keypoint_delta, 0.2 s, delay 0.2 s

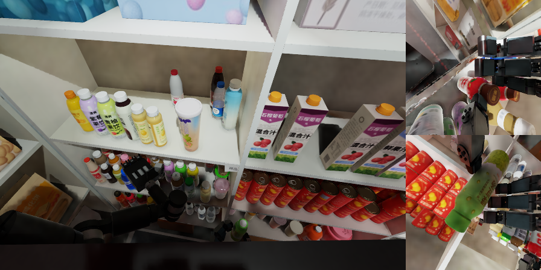R 163 875 214, 49 10 87, 87 6 -50, 27, tips -112 -60 135, -119 -122 124, -81 -124 122, -49 -130 117. L -275 798 452, -3 100 5, -99 -3 14, 0, tips -112 70 127, -113 117 127, -51 82 92, -31 101 84. Base. Camera 951, 0 74 68, 100 0 0

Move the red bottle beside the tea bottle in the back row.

R500500500504500498496500502t500500500i500500501m500500501r500501500 L500502500448497509552501494t501493505i498505511m461557542r465556541
